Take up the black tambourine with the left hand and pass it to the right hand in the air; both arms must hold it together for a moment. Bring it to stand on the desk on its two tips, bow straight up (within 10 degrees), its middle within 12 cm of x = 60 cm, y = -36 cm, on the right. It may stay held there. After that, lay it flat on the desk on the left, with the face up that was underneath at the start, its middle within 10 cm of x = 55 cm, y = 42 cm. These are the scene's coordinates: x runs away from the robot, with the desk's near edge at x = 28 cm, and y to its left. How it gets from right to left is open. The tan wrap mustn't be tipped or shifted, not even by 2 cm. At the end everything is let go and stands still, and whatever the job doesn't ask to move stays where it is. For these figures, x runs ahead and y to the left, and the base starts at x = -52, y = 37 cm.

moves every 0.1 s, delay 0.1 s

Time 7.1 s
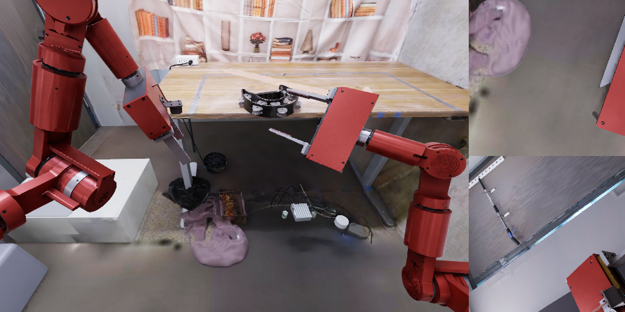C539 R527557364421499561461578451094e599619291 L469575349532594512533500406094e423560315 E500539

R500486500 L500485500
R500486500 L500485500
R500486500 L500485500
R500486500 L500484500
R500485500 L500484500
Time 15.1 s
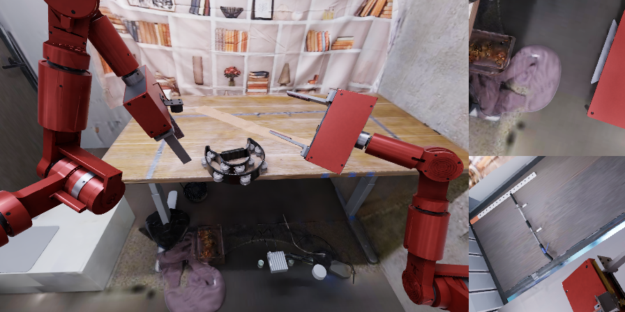C539 R527559364421499562461578451094e599620290 L469575349532594512534501406094e428561314 E500539

B516490499
B516490499
B516490499
B516491498
B516491498
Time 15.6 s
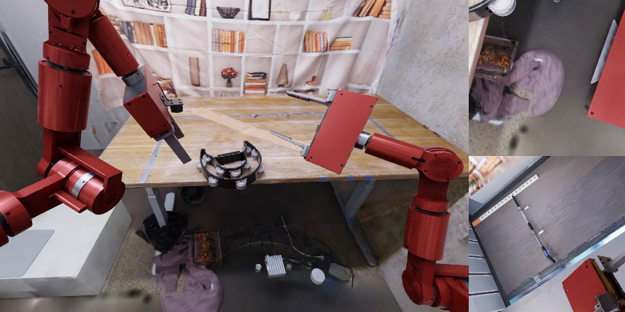C539 R527559364421499562461578451094e598620289 L469575349532594512534501406094e428561314 E500539

B516491498
B516490499
B516490499
B516490498
B516490498
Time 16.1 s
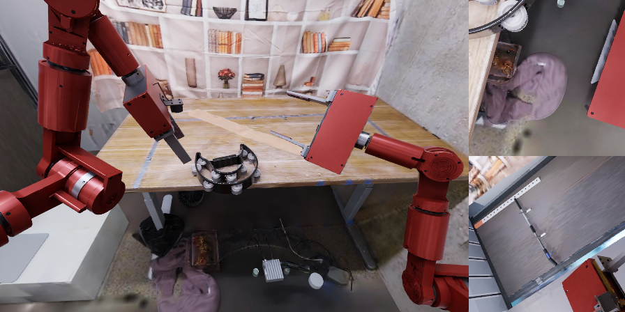C539 R527559364421499562461578451094e598620289 L469575349532594512534501406094e428561314 E500539

B516490498
B516491498
B516491499
B516491499
B515490499
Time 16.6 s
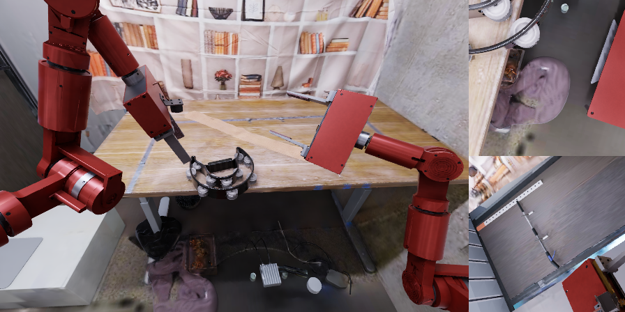C539 R527559364421499562461578451094e599620289 L469575349532594512534501406094e428561314 E500539

B515490498
B515490498
B516490498
B516491498
B516491499
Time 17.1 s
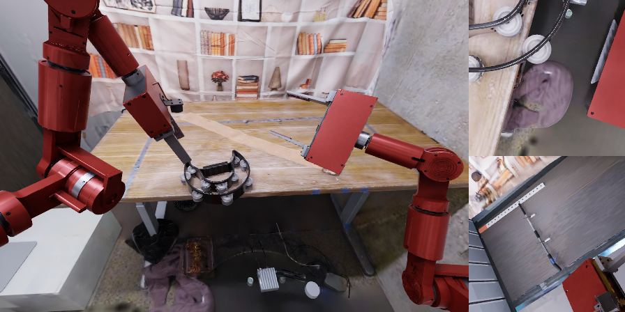C539 R527559364421499562461578451094e598620289 L469575349532594512534501406094e428561314 E500539

B516491499
B516490499
B516490498
B516490498
B516490498
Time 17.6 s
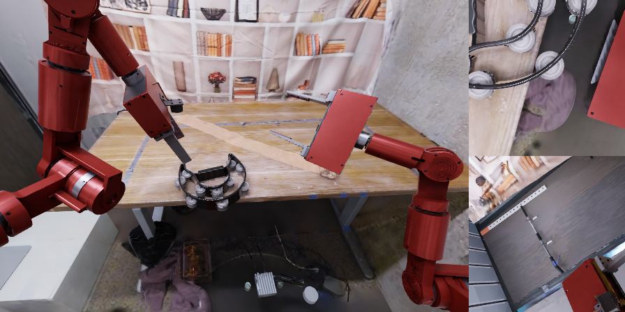C539 R527559364421499562461578451094e598620289 L469575349532594512534501406094e428561314 E500539

B516491498
B516491499
B516491499
B516490499
B516490498
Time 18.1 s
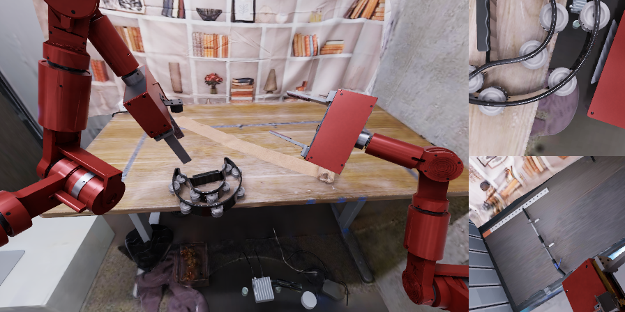C539 R527559364421499562461578451094e599620289 L469575349532594512534501406094e428561314 E500539

B516490498
B515490498
B515491498
B515491499
B516491499
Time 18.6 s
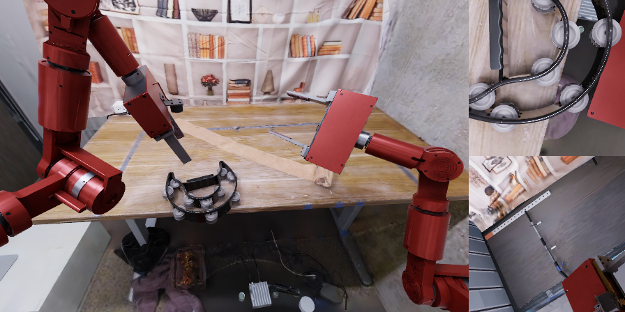C539 R527559364421499562461578451094e599620289 L469575349532594512534501406094e428561314 E500539

B516490499
B516490498
B516490498
B512493499
B507496499
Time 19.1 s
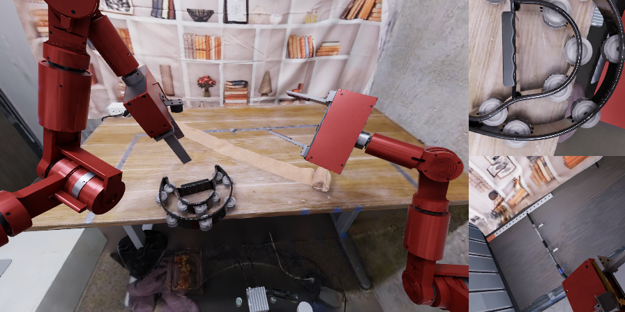C539 R527559364421499562461578451094e598620289 L469575349532594512534501406094e428561313 E500539

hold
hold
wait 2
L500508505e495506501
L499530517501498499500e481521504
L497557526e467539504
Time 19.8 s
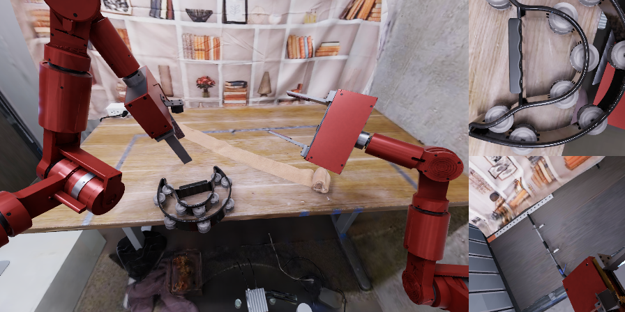C539 R527559364421499562461578451094e598620289 L469580353532594514534502406094e424565314 E500539

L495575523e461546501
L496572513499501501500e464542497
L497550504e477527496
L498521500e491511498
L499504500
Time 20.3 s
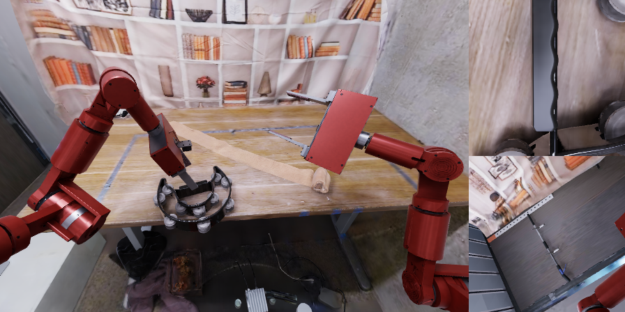C539 R527559364421499562461578451094e599620289 L468609359531594512534501406094e411582314 E500539

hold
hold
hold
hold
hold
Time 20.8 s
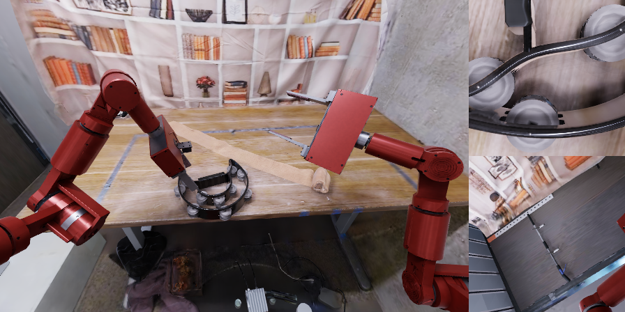C539 R527559364421499562461578451094e599620289 L468609359532594512534501406094e411582314 E500539

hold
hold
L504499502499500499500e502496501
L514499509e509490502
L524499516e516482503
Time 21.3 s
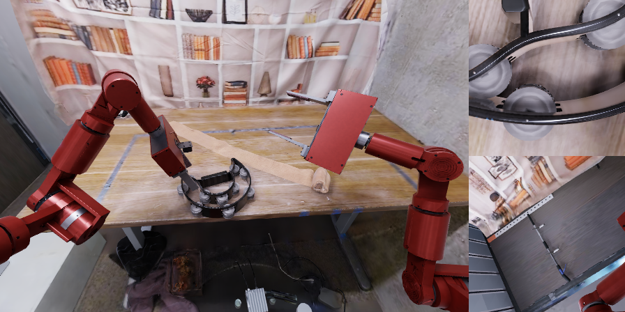C539 R527559364421499562461578451094e599620289 L470609361532594511534499406094e413580314 E500539

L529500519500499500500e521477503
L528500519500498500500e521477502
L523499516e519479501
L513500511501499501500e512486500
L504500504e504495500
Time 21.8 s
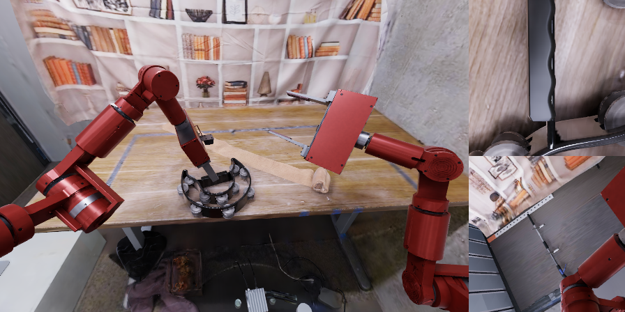C539 R527559364421499562461578451094e598620289 L483610370532594513536500407094e421571315 E500539

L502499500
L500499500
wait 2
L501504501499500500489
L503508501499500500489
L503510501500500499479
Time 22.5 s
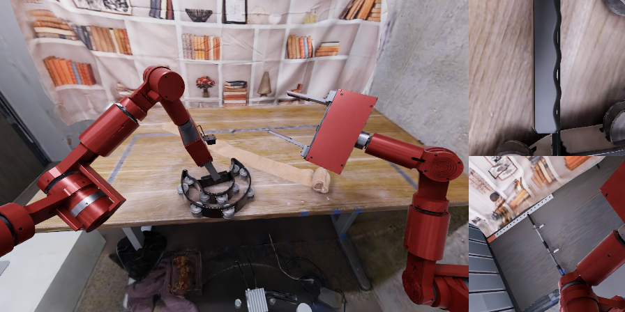C539 R527559364421499562461578451094e599620289 L483611370531594512537500407085e422571315 E500539

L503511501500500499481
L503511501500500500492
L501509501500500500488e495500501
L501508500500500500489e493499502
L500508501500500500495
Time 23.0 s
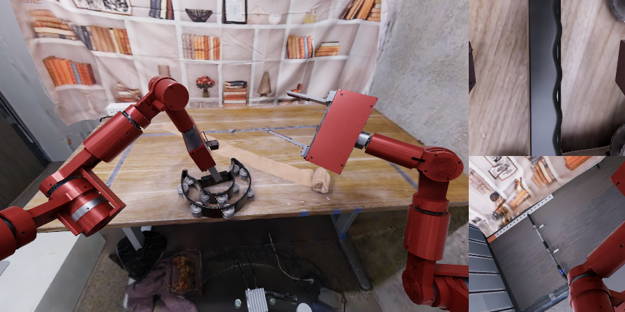C539 R527559364421499562461578451094e599620289 L485616371532594513536500407058e421573315 E500539

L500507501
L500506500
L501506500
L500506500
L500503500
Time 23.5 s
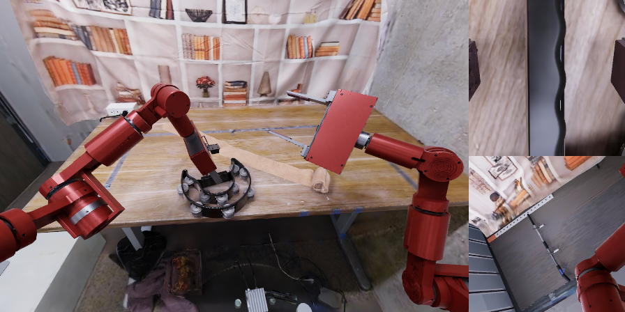C539 R527559364421499562461578451094e599620289 L485620370532594512536500407057e420574315 E500539

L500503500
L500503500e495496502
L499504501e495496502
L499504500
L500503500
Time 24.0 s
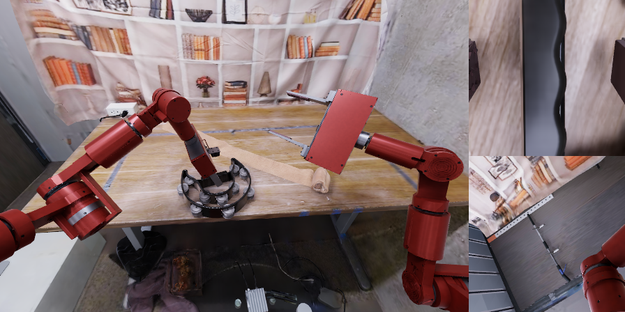C539 R527559364421499562461578451094e599620289 L485622371532594512536500407057e419575315 E500539

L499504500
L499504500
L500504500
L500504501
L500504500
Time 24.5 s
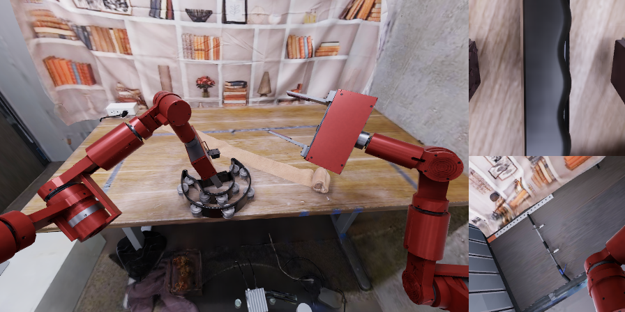C539 R527559364421499562461578451094e599620289 L485624371532594512536500407057e418576315 E500539

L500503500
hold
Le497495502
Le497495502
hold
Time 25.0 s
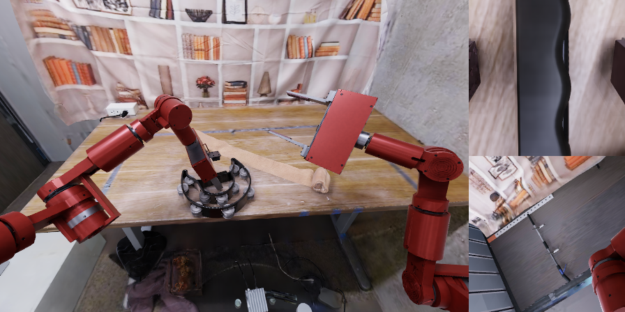C539 R527559364421499562461578451094e599620289 L485626370532594512536500407057e418577315 E500539

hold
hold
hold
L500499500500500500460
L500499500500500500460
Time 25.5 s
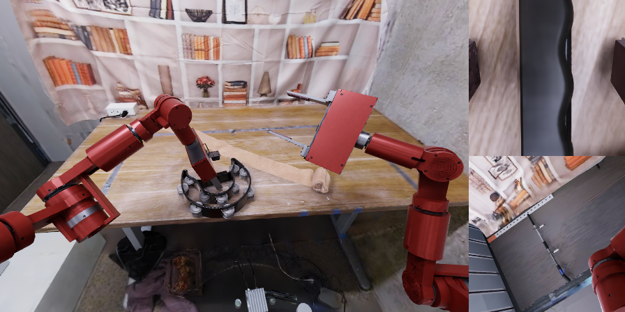C539 R527559364421499562461578451094e599620289 L485626371532594512536500407040e418576315 E500539

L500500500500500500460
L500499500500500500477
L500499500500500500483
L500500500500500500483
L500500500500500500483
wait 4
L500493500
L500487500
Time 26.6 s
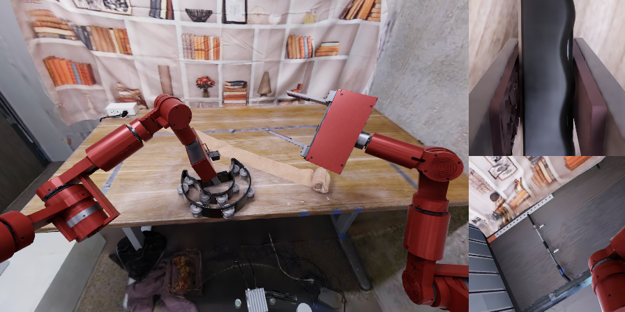C539 R527559364421499562461578451094e599620289 L485626370532594512536500407017e418576315 E500539

L500485500
L500484500
L501490500
L501490500
L500486500
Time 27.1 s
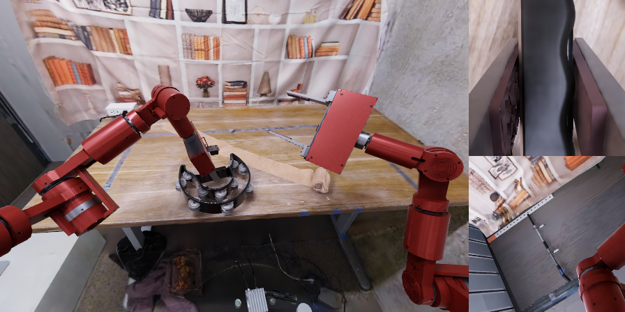C539 R527559364421499562461578451094e599620289 L484620370531594512536500407017e418572316 E500539

L500484501
L500485500
L501490500
L501496500
hold
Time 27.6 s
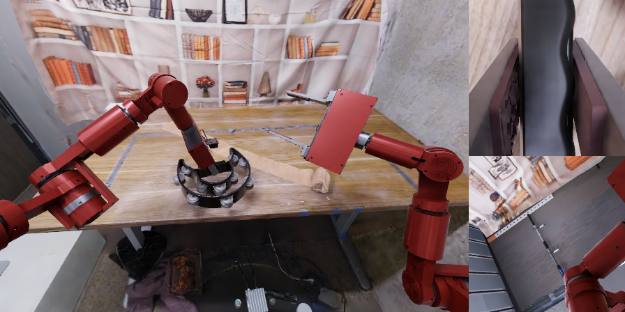C539 R527559364421499562461578451094e599620289 L484614371531594512536500407017e417569316 E500539

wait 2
L497498504500496498490e495502501
L486496516499486491490e478511501
L472493527498476484490e458520500
L459489532498471480490e446525497
L453486530498471480490e444525492
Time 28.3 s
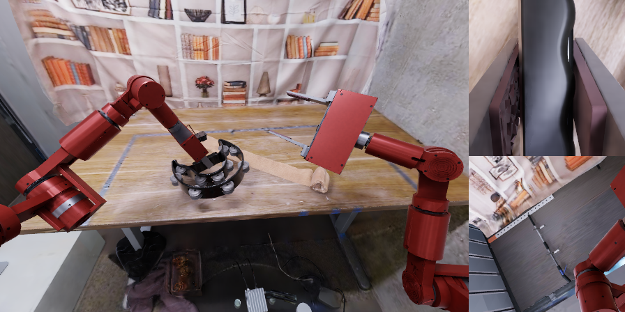C539 R527559364421499562461578451094e598620290 L475611380546586523562487423017e405575316 E500539

L456486522498475483490e452520490
L469490513499484489490e468512492
L487497505500494496490e487505496
L498500500
L500499500
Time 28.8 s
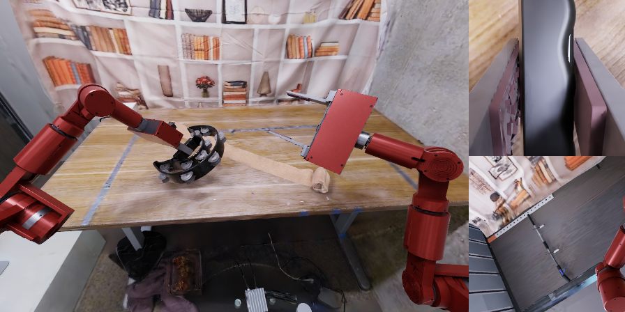C539 R527559364421499562461578451094e599620289 L462607386553578534576474441017e389582313 E500539

hold
hold
L503498499499499499490e501500500
L512495496497497494490e503502500
L523492491493495489490e505506499
L532488487490493484490e508509498
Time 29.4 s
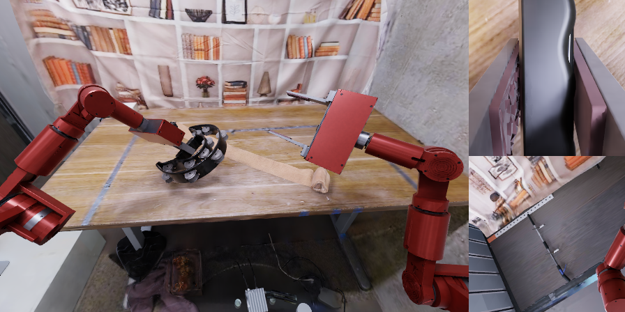C539 R527559364421499562461578451094e599620289 L466605385557575533577465446017e390584312 E500539

L538483484487491481490e509512497
L540480481484490478490e511513496
L539476479482491477490e511515496
L537475478481492478490e512514496
L533474479481493479490e511512495
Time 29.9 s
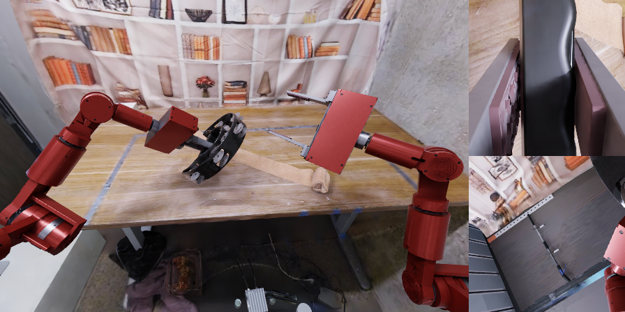C539 R527559364421499562461578451094e599620289 L487594375579556525561424477017e396590311 E500539

L527475481481494481490e510511495
L521477485483495485490e509509496
L515482488488497489490e507506497
L509489493493499493490e504504498
L503496498497500497490e501501499
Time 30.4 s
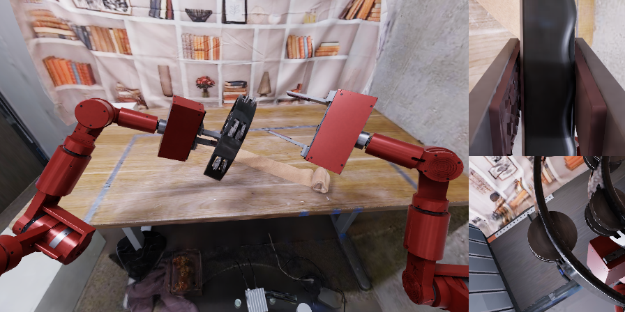C539 R527559364421499562461578451094e598620289 L498584367589540519540409504017e400595309 E500539

hold
hold
hold
hold
R497498503500501500488
R493496507500501500488
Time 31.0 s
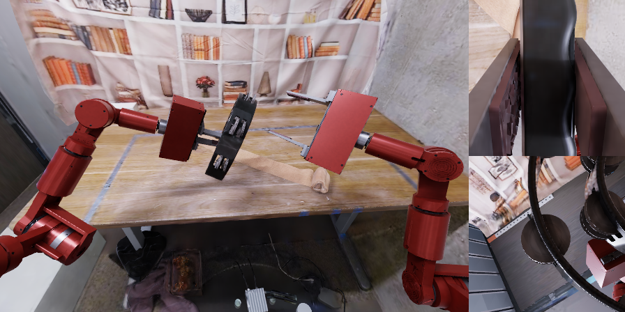C539 R527559365422499562460578451087e598620290 L498584367590540519539408505017e400595309 E500539

R489495510500500499475
R486494512500501499478
R485494513500501500471
R485494513500500500477
R482496515500500500489
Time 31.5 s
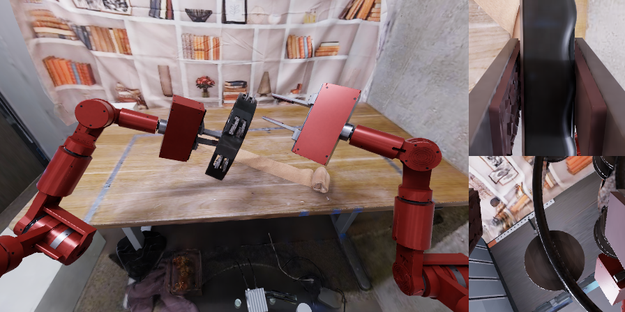C539 R520557371422500563460578451045e593617293 L498584367590539519539408505017e400595309 E500539

R481497516500500500495
R483498513
R487498510
R492498506
R494498505
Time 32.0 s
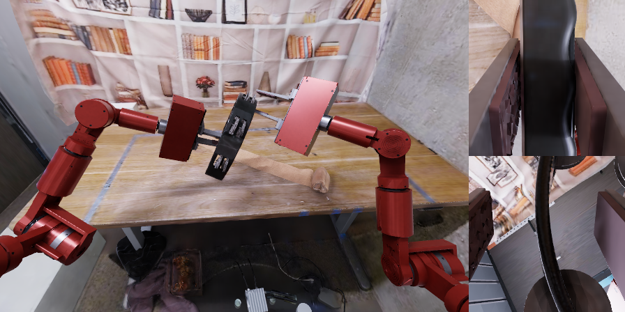C539 R512556377422500563460578451042e587614296 L498584367590539519539408505017e400595309 E500539

R493499506
R493499505e489498500
R495499504e490498499
R496500503
R496500503
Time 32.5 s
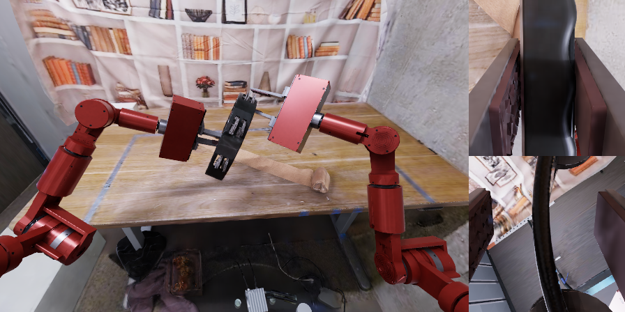C539 R509556380422500563461578451042e584612297 L498584367590539519539408505017e400595309 E500539

R496499503
R496499503
R497499503
R499499502
hold
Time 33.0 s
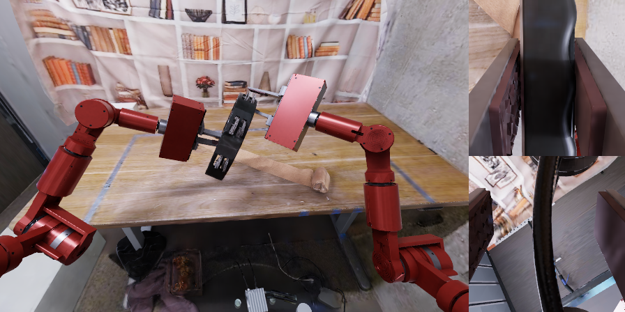C539 R507556381422500563460578451042e583612297 L498584367590539519539408505017e400595309 E500539

hold
hold
R500499500500501500460
R500499500500501500460
R500500500500500500475
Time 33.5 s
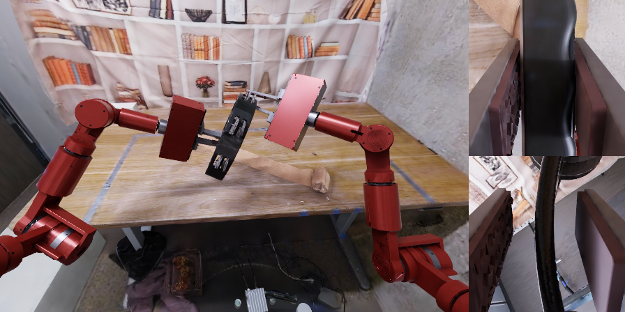C539 R507556381422500563461578451006e583612297 L498583367590539519539408505017e400595309 E500539

R500499500500500500495
R500499500500500500495
R500500500500500500495
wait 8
L500499500500500500540
L500499500500500500540
L500500500500499500528
R500498500 L500500500500499500508
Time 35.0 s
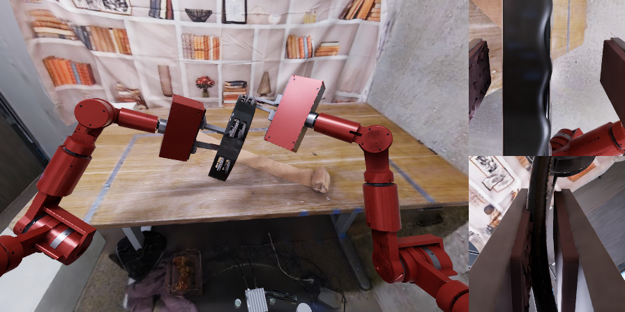C539 R507558382423501563461578451006e583612297 L498582367590539520539408504056e400595309 E500539

hold
hold
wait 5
L493497498500501501500e495496501
L475489494500502502500e483490503
L453479486500504504500e468483503
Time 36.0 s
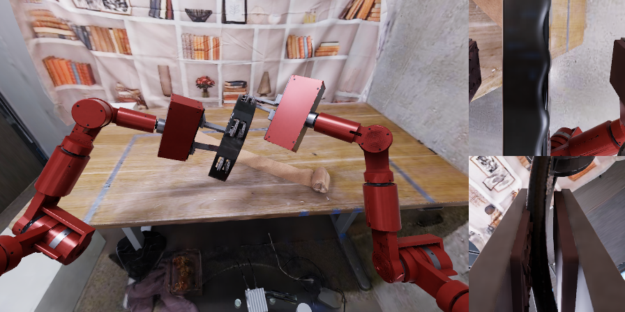C539 R507557382423501563461578451006e583612297 L494581366590540518540408504056e395593309 E500539

L436471477500506505500e458476502
L428466468502507507500e452472499
L426466462505507508500e451470495
L434471460506507508500e456473492
L447479465505505508500e466477491
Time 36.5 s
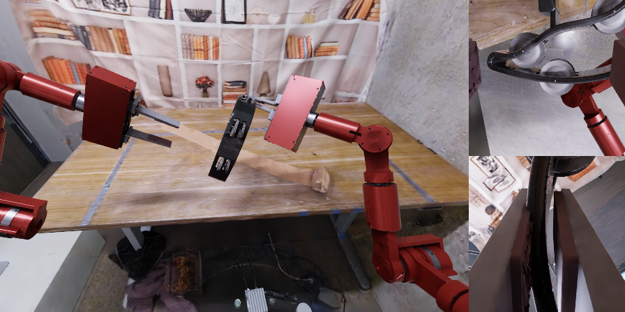C539 R507557382423501563461578451006e583612297 L458565348586550509551414494056e375582308 E500539

L468488477503503505500e480485494
L489495492e493494498
L498498498
hold
hold
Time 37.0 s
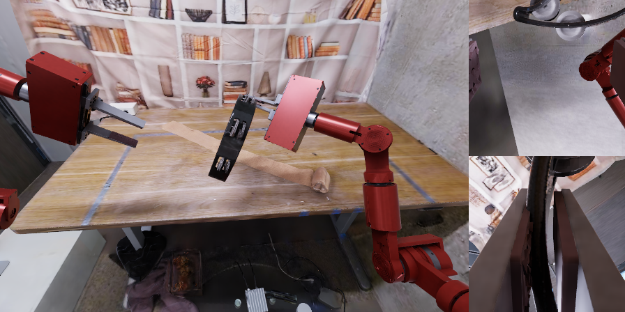C539 R507557382423501563461578451006e583612297 L449561342584553509554416490056e368577306 E500539

hold
R504500504500502500495e500499500
R516503517499506498495e502498502
R533507533499512496495e505495505
R550511545499517494495e509494506
R566513552498521493495e510492507
R580513554497524493495e511491508
